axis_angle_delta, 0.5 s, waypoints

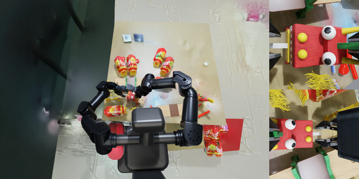R 367 37 173, 9 24 -97, 93 -36 0, 10. L 410 148 78, -20 -53 -82, -93 36 0, 32. Camera 32 51 1326, 32 0 -95, -3 -100 -1

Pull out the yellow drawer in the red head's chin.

right position: 0.1 0.0 0.0; rotation: 0.55 0.39 0.74 0.5; gripper: 0.0
left position: -0.3 -0.6 -0.9; rotation: -0.62 0.78 -0.01 0.3; gripper: 0.0
